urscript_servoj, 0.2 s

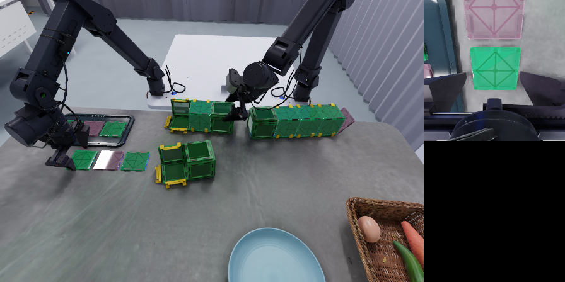R joints -24 122 90 -56 3 65, 371 -464 15, 0 0 -100, 100 4 0, 87. L joints -47 87 46 -15 28 37, 185 -11 76, -3 -67 -74, 100 -3 -2, 81. Camera 787 -32 560, -69 -3 -73, -5 100 1
servoj([-0.4185, 2.1245, 1.5696, -0.9751, 0.0597, 1.1349]) # right
rq_move(4) # right
servoj([-0.8206, 1.5245, 0.7988, -0.2578, 0.4865, 0.6493]) # left
rq_move(19) # left

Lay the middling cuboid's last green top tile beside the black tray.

servoj([-0.3897, 2.0450, 1.5408, -1.0181, 0.0565, 1.1645]) # right
rq_move(1) # right
rq_move(110) # left
